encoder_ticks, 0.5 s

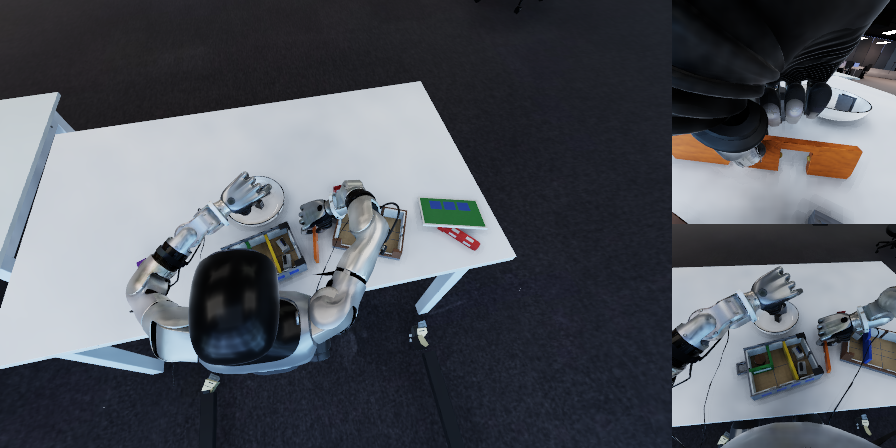R joints -86 -48 119 39 -44 -57 -46, 299 -118 30, -1 -1 -100, -4 -100 1, 8, tips -9 -86 129, -10 -106 128, 0 -81 80, 14 -82 76, 29 -85 72. L joints -42 43 -39 -6 55 -10 0, 363 3 164, 61 -36 -70, 26 -75 61, 34, tips -8 69 135, -11 116 133, 0 80 80, 14 84 74, 31 84 74. Camera -142 -125 831, 50 -6 -87, -14 -99 0
1065,1499,3406,2494,1542,1401,1527,8,-9,-86,129,-10,-106,128,0,-81,80,14,-82,76,29,-85,72,1568,2540,1600,1976,2676,1933,2047,34,-8,69,135,-11,116,133,0,80,80,14,84,74,31,84,74

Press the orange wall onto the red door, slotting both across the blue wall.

1004,1441,3413,2524,1804,1360,1759,0,-9,-86,129,-10,-106,128,0,-81,80,14,-82,76,29,-85,72,1568,2540,1600,1976,2676,1933,2047,39,-8,70,135,-10,115,132,0,80,79,14,84,74,31,84,74
